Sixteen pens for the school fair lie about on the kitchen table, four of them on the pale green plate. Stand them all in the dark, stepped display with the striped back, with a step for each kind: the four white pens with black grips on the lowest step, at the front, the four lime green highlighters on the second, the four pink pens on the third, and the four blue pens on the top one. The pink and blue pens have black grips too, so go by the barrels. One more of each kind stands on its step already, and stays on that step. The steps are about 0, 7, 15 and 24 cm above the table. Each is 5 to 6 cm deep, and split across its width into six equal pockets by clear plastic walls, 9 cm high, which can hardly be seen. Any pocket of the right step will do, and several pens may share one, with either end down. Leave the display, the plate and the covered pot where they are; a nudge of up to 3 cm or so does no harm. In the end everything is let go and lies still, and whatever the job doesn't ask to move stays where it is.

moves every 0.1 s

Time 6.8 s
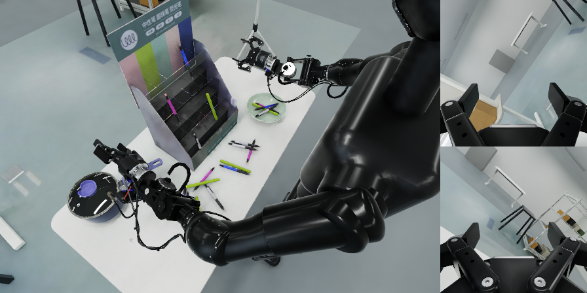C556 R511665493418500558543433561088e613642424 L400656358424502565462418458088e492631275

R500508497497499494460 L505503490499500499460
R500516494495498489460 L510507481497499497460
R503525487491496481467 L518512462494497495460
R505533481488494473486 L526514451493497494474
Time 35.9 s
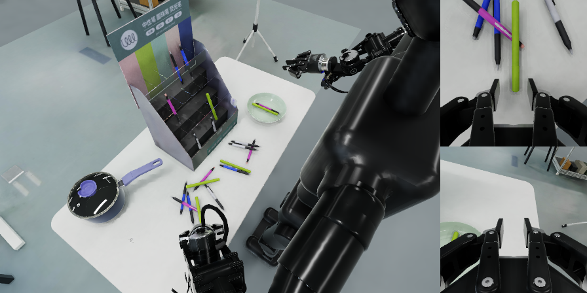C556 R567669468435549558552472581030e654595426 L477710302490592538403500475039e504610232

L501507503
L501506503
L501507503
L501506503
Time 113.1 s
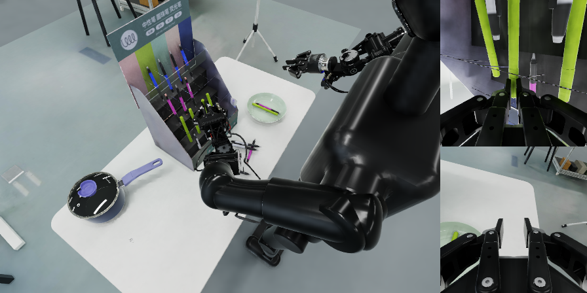C556 R567669468436549558552472581030e654595426 L478671413469511595594488532009e493624303

L500504498
L500503499
hold
hold
L500501500500500500516
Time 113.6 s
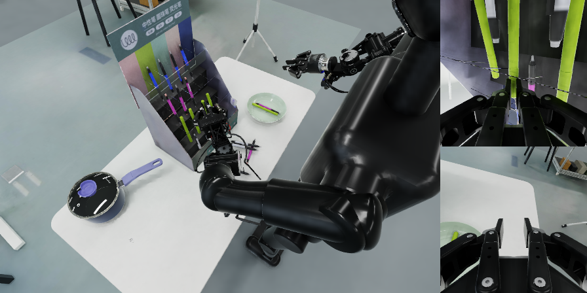C556 R567669468436549558552472581030e654595426 L477672413469511594594488532010e493625302

L500501500500500500516
L500501500500501500512
hold
hold
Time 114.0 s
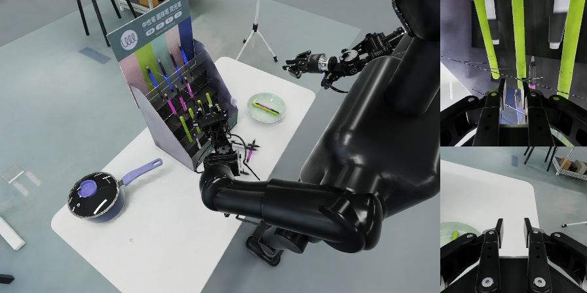C556 R567669468436549558552472581030e654595426 L478672413470511595594488531023e492625302

hold
hold
L503491491
L506483483
L507490477492496492500
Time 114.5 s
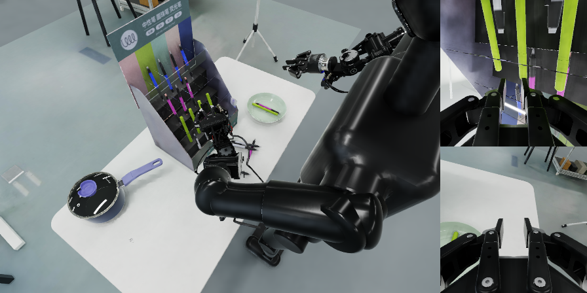C556 R567669468436549558552472581030e654595426 L479670408468515594593486534023e490622298

L508502474483491483500e486481477
L513510474480491479509e490485483
L514519473480490479509
L516524471479490480506
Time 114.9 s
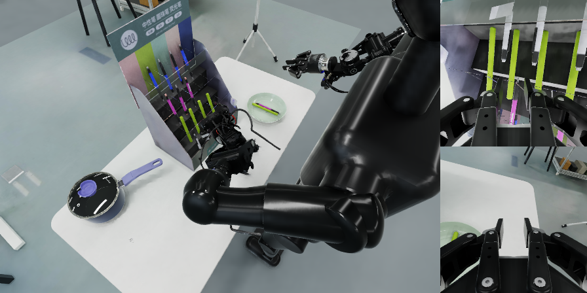C556 R567669468436549558552472581030e654595426 L485678396465553578580473554031e486614294

L518524472480490480500
L517528470480489480500e498465520
L515527471479490481500
L512529474480490482500
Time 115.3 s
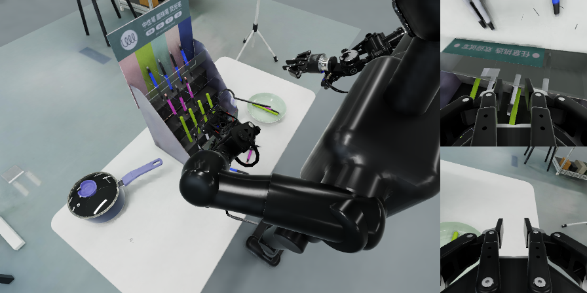C556 R567669468436549558552472581030e654595426 L492692381477584550559472576032e486606300

L511537473480489481500
L512543471479488481500
L512543472479487481500e512504526
L509532482485490486500
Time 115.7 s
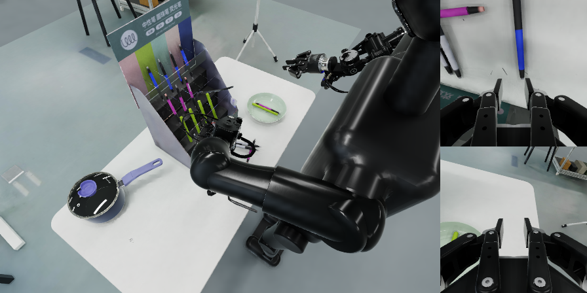C556 R567669468436549558552472581030e654595426 L498709368497598519537484591032e489606308

L504522493491493491500
L503512497495497495500
L500504500
hold
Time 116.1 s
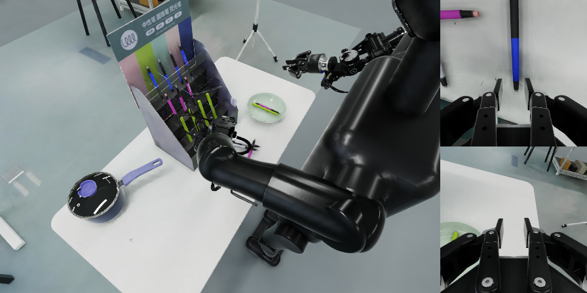C556 R567669468436549558552472581030e654595426 L499713367503599512532487594032e492608312

hold
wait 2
L500503501
L500506501
L501508500
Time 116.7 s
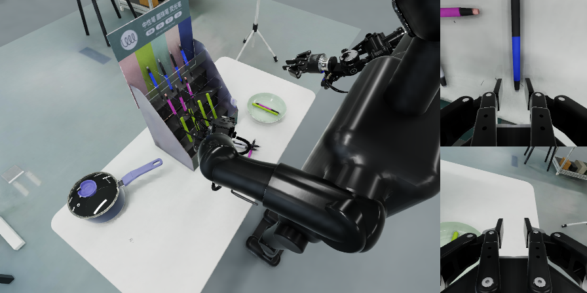C556 R567669468436549558552472581030e654595426 L498715367503599512532487594032e492609313

L501509500e506497510
L501508501e507494512
L499505503
L500504502
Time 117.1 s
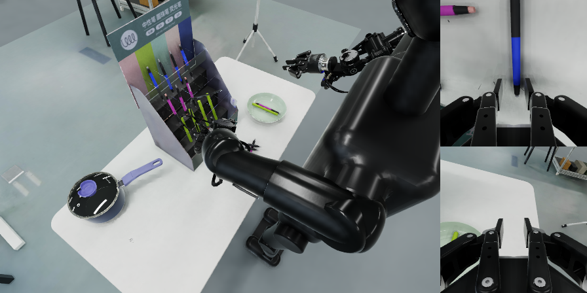C556 R567669468436549558552472581030e654595426 L499717367503599512532487594032e494608316

L501504500
L501503500500500500481
L500502500500500500481e504494507
L500501500500500500488e504493507
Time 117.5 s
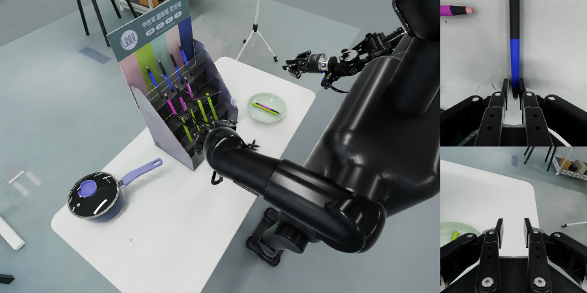C556 R567669468436549558552472581030e654595426 L499719367503599512531487594015e495608317

hold
L500500501501500500487
L500501500500500500487
L500501499500500500493
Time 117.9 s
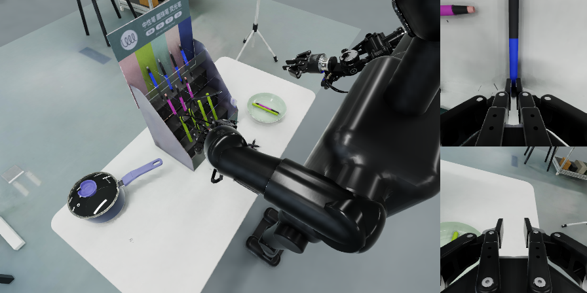C556 R567669468436549558552472581030e654595426 L499718368503599513532487594009e496608317

L500501499500500500493
L500501499500500500493
L500497499
L500493498
L499490499
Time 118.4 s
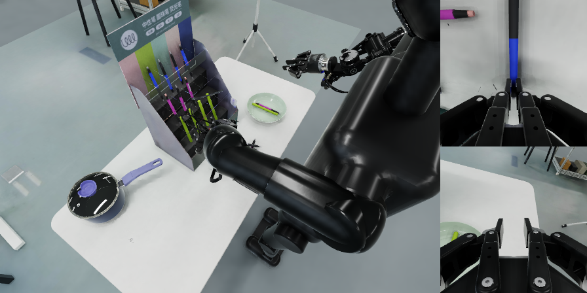C556 R567669468436549558552472581030e654595426 L499717367503599512532487594009e495606317

L498490500
L498490500e501486504
L498490500e502485504
L498493501
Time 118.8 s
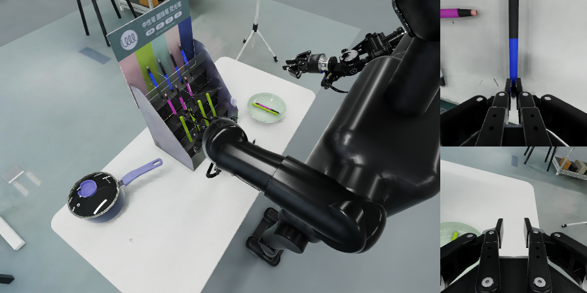C556 R567669468436549558552472581030e654595426 L499714366503599512532487594009e495602318

L500497502
hold
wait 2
L494486503502501504493
L490474505503502507493
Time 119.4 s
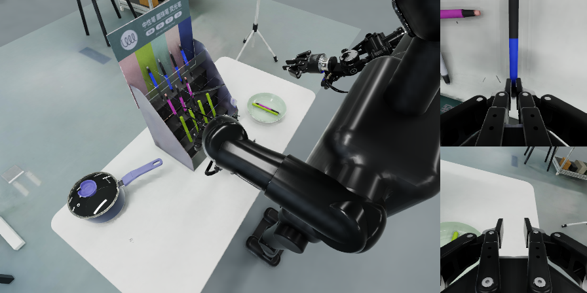C556 R567669468436549558552472581030e654595426 L498712367501599513533487594009e495600318

L478456511506504512493
L469444517509505516493
L463439521511504518493
L463440521511503518493e510455493
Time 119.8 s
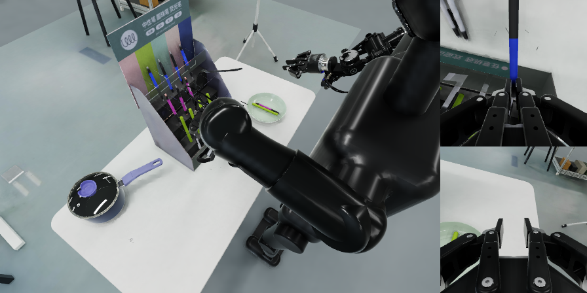C556 R567669468436549558552472581030e654595426 L485689373479594526542484590009e495582314

L463440521511503517493e513458494
L462440521510504518493
L462440520510504518493
L464440519511503518493
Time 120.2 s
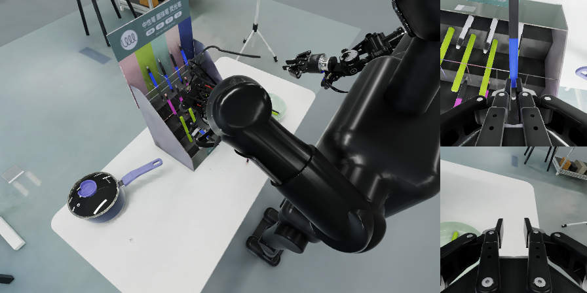C556 R567669468436549558552472581030e654595426 L470665382458581541550483585009e499568311

L464440518511503518493
L465440517511503518493
L465440517511503518493
L466440516511503518493
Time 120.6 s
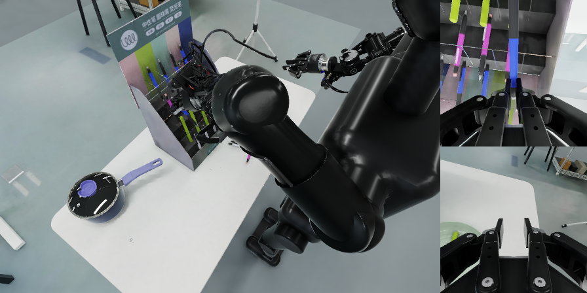C556 R567669468436549558552472581030e654595426 L455641389442560555559484579009e502561307

L466438515512503518493
L467438514512503518493
L466439513512503519493
L466439513512503520493
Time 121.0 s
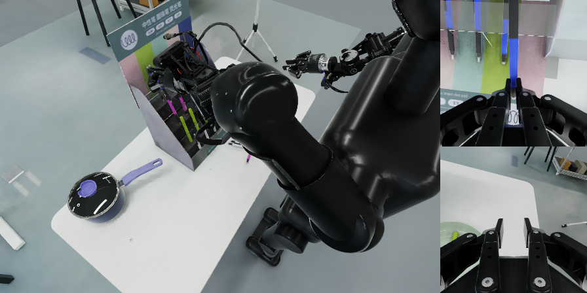C556 R567669468436549558552472581030e654595426 L443619395433536565566488574009e503558305

L468450511512503521493
L471460510512503521493
L481488507508503515493
L488505505506503512493
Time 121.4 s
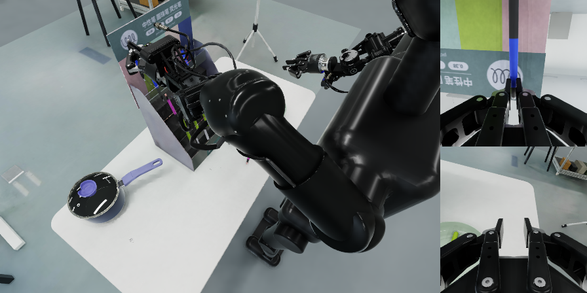C556 R567669468436549558552472581030e654595426 L431601400431501572572496569009e500563307

L497537501500502503493
L502561498495501494493
L505555499494501492493
L503540498495500493493e490516497
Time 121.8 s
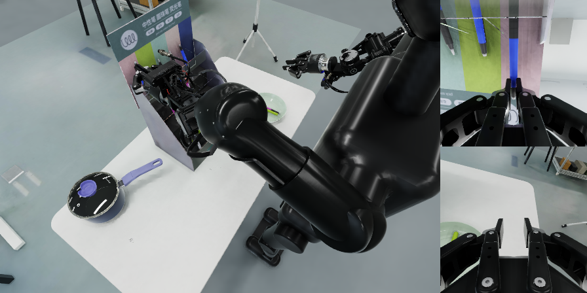C556 R567669468436549558552472581030e654595426 L431620400432508573573496568009e497571310

L502525500496500495493e491512494
L499519497498499496493
L499508498
L500503499
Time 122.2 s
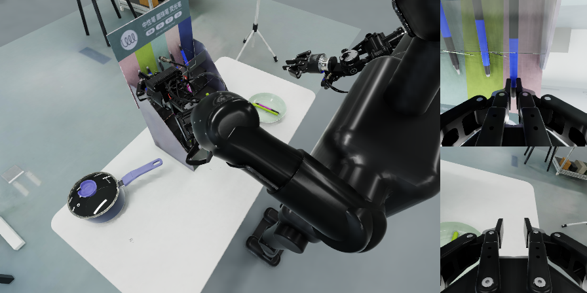C556 R567669468436549558552472581030e654595426 L431626399432514572572495569009e494574309

hold
hold
L500500500500500500516
L500500500500500500516
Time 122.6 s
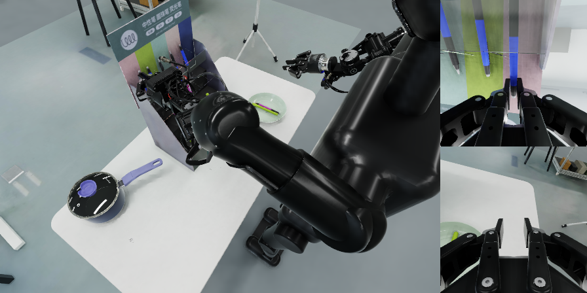C556 R567669468436549558552472581030e654595426 L431626399432513572572495569011e494574309

L500500500500500500512
hold
hold
hold
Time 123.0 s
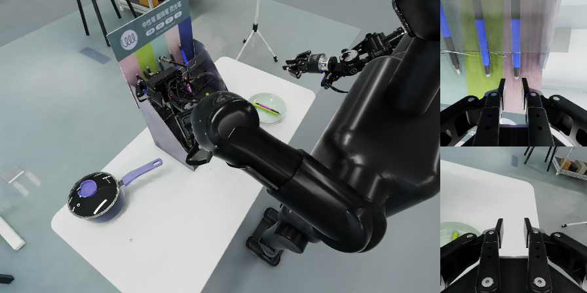C556 R567669468436549558552472581030e654595426 L431626399432513572572495569023e494574309

hold
R496502496502495498488 L506492494
R492504491505489496488 L512484488
R487510481509481493492 L513486468498499498500
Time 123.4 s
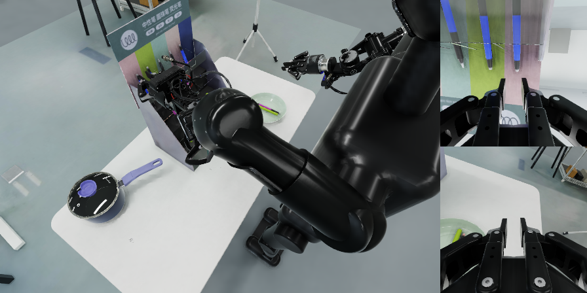C556 R564670465430549553539465585019e654596426 L435623395432515572572494569023e495570305

R483515474511475490500 L512494450496498496500
R482517472512473489500 L505508443496496496507e493485456
R482515473513472490500 L500518444496496496507e489497457
R483515472512473490500 L497529441496495494505
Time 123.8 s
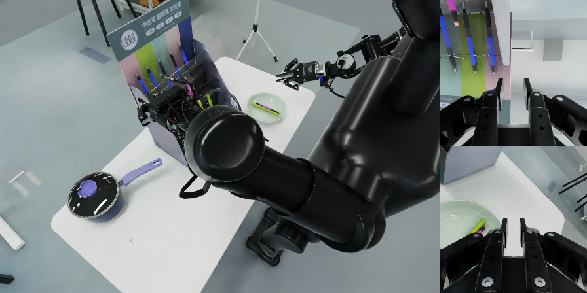C556 R556676453421553531496445584018e653600427 L437628373431523568569495572029e493564290

R483515472513473490500 L497531441496495495500
R482514471513472491500 L499532444496496495500
R483515472513473491500 L500532445496496495500e492512461
R483514472514473491500 L501532444496495495500e493515458
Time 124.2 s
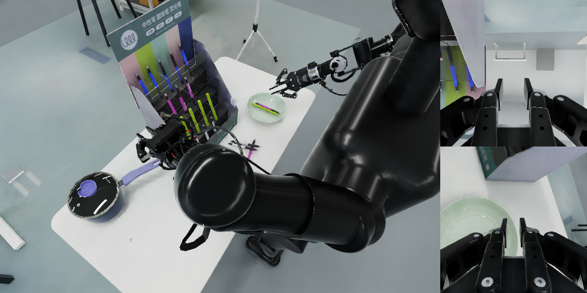C556 R550683440422561508455434561018e650607428 L437641350429532563566496575030e490567276

R483514470513473491500 L501533440496493495500
R483514470513473491500 L503533441496494496500
R482513469514472491500 L504532443496494496500
R482512469514472491500 L504532441496493495500
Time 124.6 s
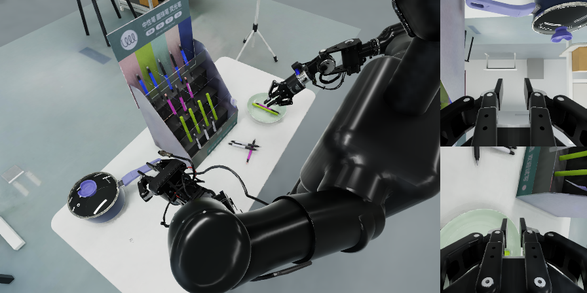C556 R543690428432573492427435521018e642614431 L439654327427539556560498580030e490573261

R483512469513472491500 L506531441496494496500
R484512468513472492500 L508530441495494496500
R484512468514472492500 L509530439495493496500
R486512468514472491500e453503510 L508522455497495498500e514513468
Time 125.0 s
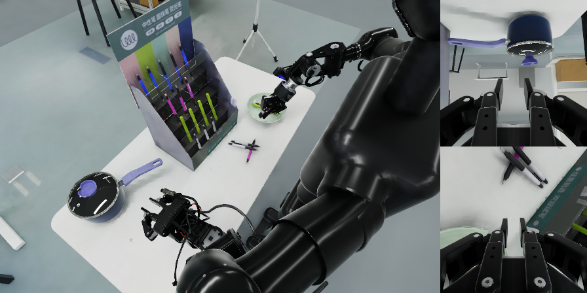C556 R538696415449585483419447476018e627620435 L442665305425545548555501584030e494578248

R486511468514471492500e443485514 L506516465497495498500e513511474
R488511470516471492500 L503509480498497498500
R490511472517471491500 L501503492
R491511473517471491500e425467493 L500501499
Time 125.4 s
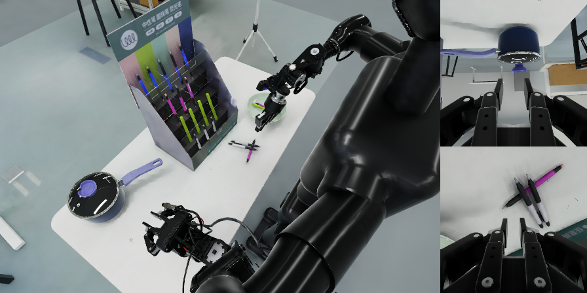C556 R534701402468594485432467435018e602612437 L443668298424547545552501586030e497580242

R492512476517471492500 Le506506490
R494514478517471492500 Le507507488
R498517480517471491500e434479462 L500502494
R498514487514478494500
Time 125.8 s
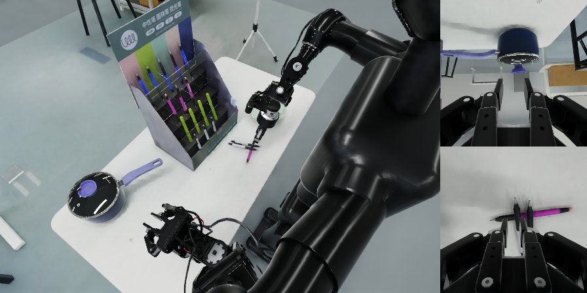C556 R532707393483599498461492408018e576603427 L443669298424548545551501586030e498582240

R498510494510484496500 L499498502
R500506498505492498500
Re493494493
Re496494496
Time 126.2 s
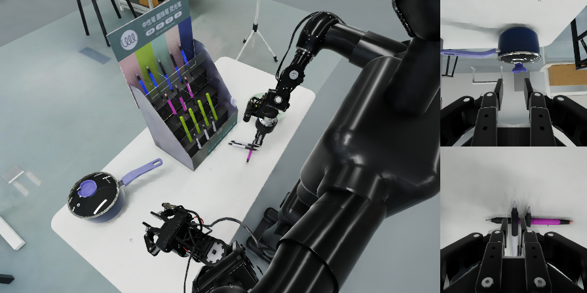C556 R531709392486599503470499404018e569602422 L443668298424548545552501586030e499582240

hold
hold
hold
R501502500
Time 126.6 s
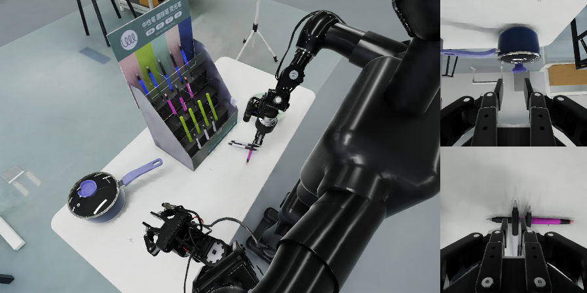C556 R531709392486599503471499404018e569601421 L443668298424548545552501586030e499582239

R501504499
R501507499e491495490
R501509499e488494487
R500505502
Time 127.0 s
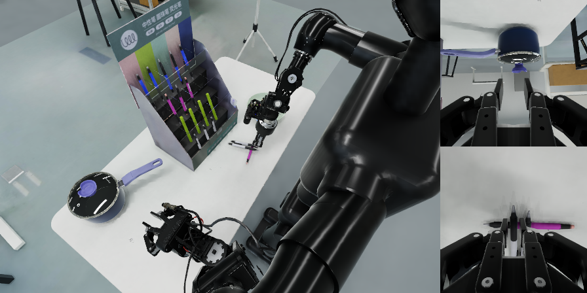C556 R532712391486599503471499404018e566600418 L443668298424548545552502586030e499582239

R500505501
R500506500
R501507500e491497489
R501507500e490495488
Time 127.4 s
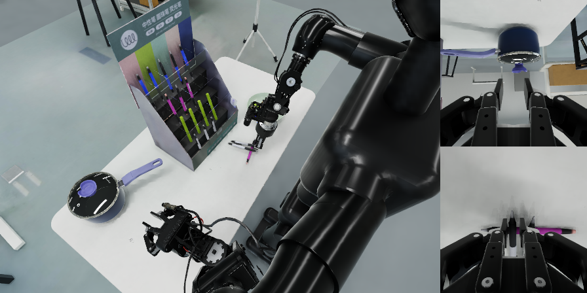C556 R532714391486599503470498405018e565600416 L443668298424548545552502586030e499582239

R500505503
R500505501
R500503500500500500482
R500501500500500500482
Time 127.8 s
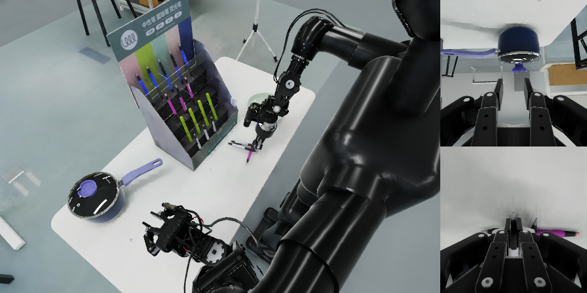C556 R532716391486599503471499404010e563600415 L443668298424548545552502586030e499582239

R500500501500500500492
R500500501500500500492
R500500501500500500492
R500497501
R499493501
R499491500e497488496
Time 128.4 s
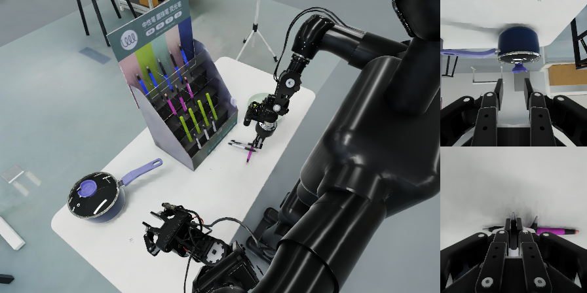C556 R532714391486599503470499405010e564599415 L443668298424548545552502586030e499582239

R499490500e497487495
R499490501
R499491500
R499494500
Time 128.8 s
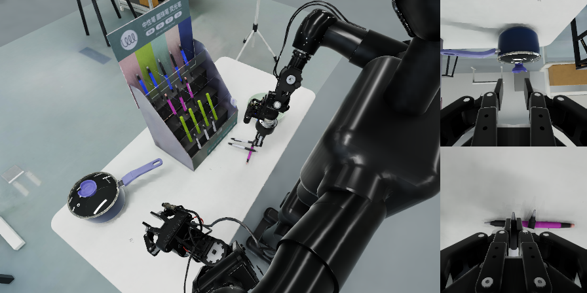C556 R532711391486599503471499404010e563595414 L443668298424548545552502586030e499582239

R499498500
hold
hold
R499496499496506502492
R498492498491511504492
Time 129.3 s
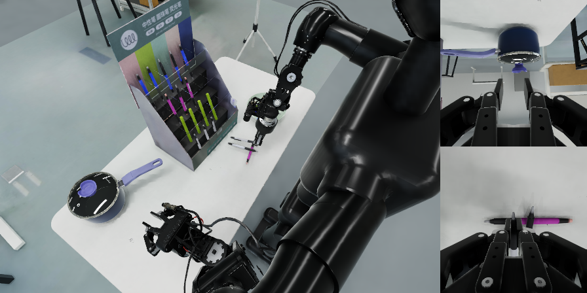C556 R531709391484599500466494406010e565594417 L443668298424548545552502586030e499582239

R495486496485518507492
R493481495481524510492
R491479496479526511492
R492480495479526510492
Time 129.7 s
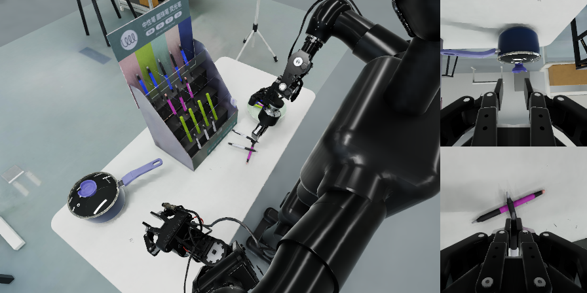C556 R528702389466592482440464428010e578594428 L443668298424548545552502586030e499582239

R491479496479526510492
R491478495479526510492
R489478498479526510492
R489477498479525510492
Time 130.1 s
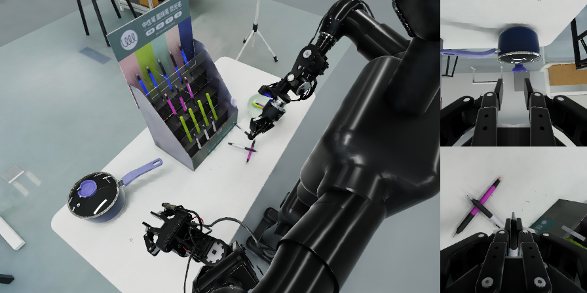C556 R523692388444578472428437470010e592599436 L443668298424548545552502586030e499582239

R488476501479526510492
R488475501479526510492
R488474504479525510492
R487473505479525510492
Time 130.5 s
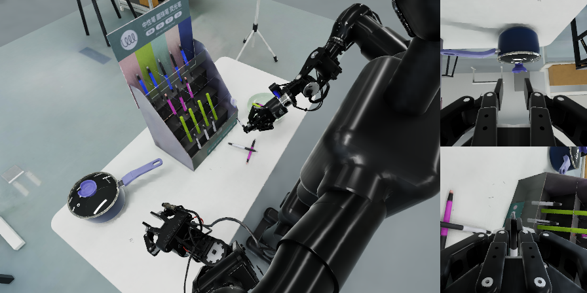C556 R517681389422559476437424519010e603606439 L443668298424548545552502586030e499582239

R486473508479525510492
R486473508479524510492
R484474512478525510492
R483474514478524510492
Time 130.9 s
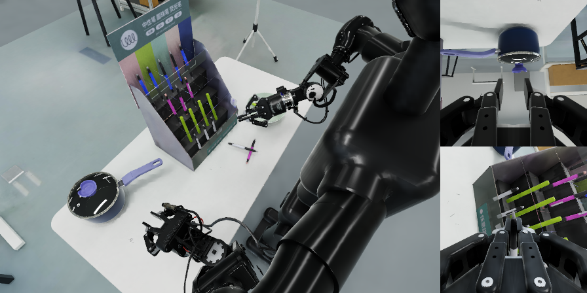C556 R511670394409540493464429561010e609616437 L443668298424548545552502586030e499582239

R481477517478523510492e513539488
R480479519477523510492e511545483
R480484525476525509492
R479484525476524510492
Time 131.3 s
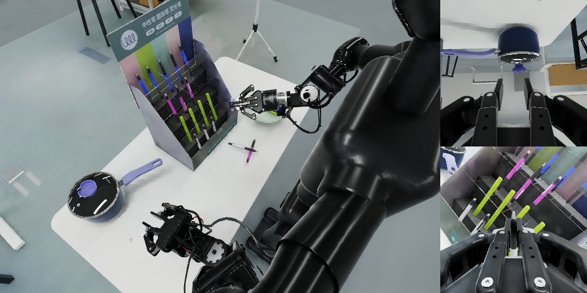C556 R502662403405527515500452588010e611633430 L443668298424548545552502586030e499582239

R480486524476523510492
R483491526475524509492
R487496521477522508492e496550440
R490500516479519507492
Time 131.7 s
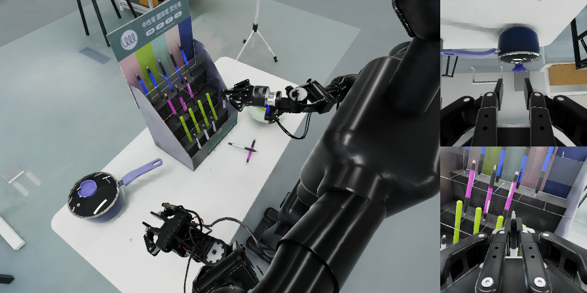C556 R496658412410523537534484593010e611652411 L443668298424548545552502586030e499582239

R494505509483514504492
R497505506488510503492
R499525502492505500492
R501545500495502497492e508508480
